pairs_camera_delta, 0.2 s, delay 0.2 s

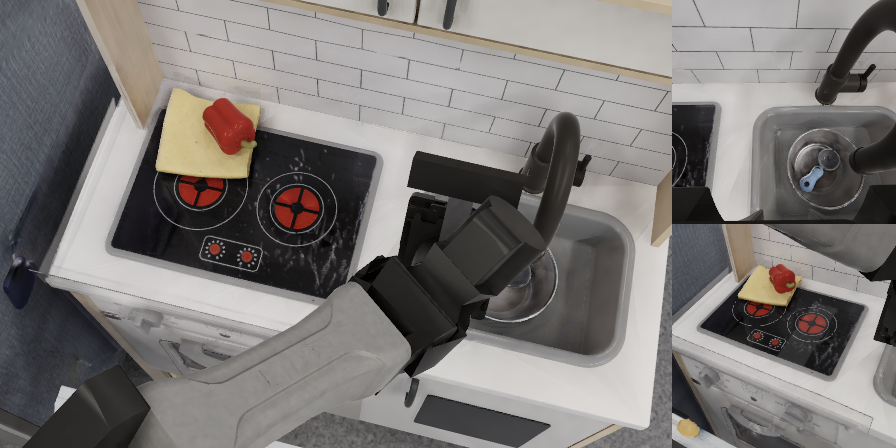R 108 48 828, 22 -32 92, 96 23 -15, 38. Camera 937, 0 -38 -93

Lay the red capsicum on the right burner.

position x=-61 y=-24 z=+3 rotation rx=+4.3 ry=-6.0 rz=-9.2 grip=+12
